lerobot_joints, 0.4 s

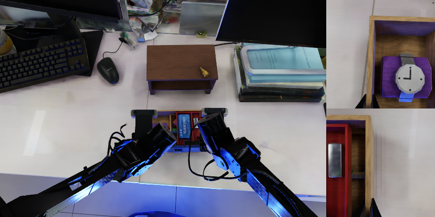R joints 33 94 65 -36 12 24, 344 -133 54, 43 3 -90, 9 -100 0, 5. L joints -46 103 71 -36 -24 -47, 329 62 55, 50 4 -86, 9 -100 1, 5. Camera 145 -5 769, 37 3 -93, 7 -100 0
{"right_j1.pos": 33.1, "right_j2.pos": 94.1, "right_j3.pos": 65.4, "right_j4.pos": -36.1, "right_j5.pos": 11.9, "right_j6.pos": 24.0, "right_grip.pos": 6, "left_j1.pos": -45.8, "left_j2.pos": 103.1, "left_j3.pos": 71.4, "left_j4.pos": -36.4, "left_j5.pos": -24.1, "left_j6.pos": -46.8, "left_grip.pos": 5}

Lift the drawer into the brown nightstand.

{"right_j1.pos": 32.7, "right_j2.pos": 93.1, "right_j3.pos": 69.4, "right_j4.pos": -41.3, "right_j5.pos": 11.2, "right_j6.pos": 23.4, "right_grip.pos": 0, "left_j1.pos": -45.9, "left_j2.pos": 101.8, "left_j3.pos": 74.9, "left_j4.pos": -41.2, "left_j5.pos": -23.9, "left_j6.pos": -46.9, "left_grip.pos": 0}
